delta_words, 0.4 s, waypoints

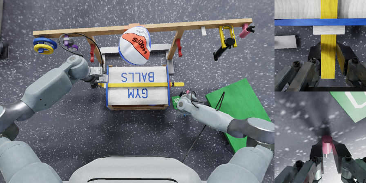R 323 1200 277, 25 87 43, -87 0 50, 16. L -217 1044 292, 16 99 0, 2 0 -100, 22. Camera 1213, -1 97 24, 100 1 0

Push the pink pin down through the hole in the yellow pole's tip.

R up 15 tipaway 0 close 12 L tipaway 0 close 13
